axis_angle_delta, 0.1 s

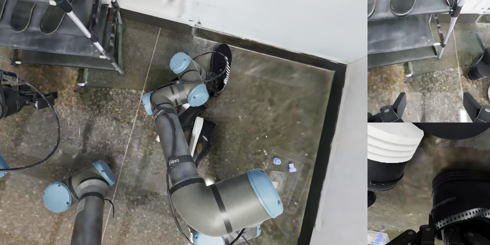R 610 -192 96, 3 -55 -84, 100 9 -3, 13. L 374 359 422, 47 -2 -88, 1 -100 3, 88. Camera 336 -112 1079, 9 3 -100, 27 -96 0

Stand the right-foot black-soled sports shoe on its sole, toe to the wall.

right position: 0.1 -0.1 -0.4; rotation: 0.00 -0.08 1.00 0.6; gripper: 0.0
